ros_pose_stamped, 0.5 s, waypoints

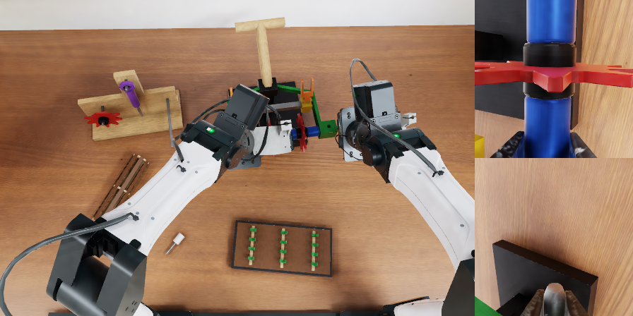R 395 -174 129, 57 5 -82, -81 -11 -57, 10. L 368 26 129, 44 -25 -86, -90 -12 -42, 22. Camera 25 41 881, 37 2 -93, 0 -100 -2
right_pose: {position: {x: 0.3947, y: -0.1743, z: 0.1292}, orientation: {x: -0.717, y: 0.630, z: -0.207, w: 0.214}}
right_gripper: {position: 0.0098}
left_pose: {position: {x: 0.3678, y: 0.0255, z: 0.1295}, orientation: {x: -0.705, y: 0.659, z: -0.255, w: 0.063}}
left_gripper: {position: 0.0222}

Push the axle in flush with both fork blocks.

right_pose: {position: {x: 0.3921, y: -0.1612, z: 0.1334}, orientation: {x: -0.726, y: 0.618, z: -0.182, w: 0.241}}
right_gripper: {position: 0.0000}
left_pose: {position: {x: 0.3678, y: 0.0254, z: 0.1295}, orientation: {x: -0.706, y: 0.657, z: -0.258, w: 0.065}}
left_gripper: {position: 0.0113}
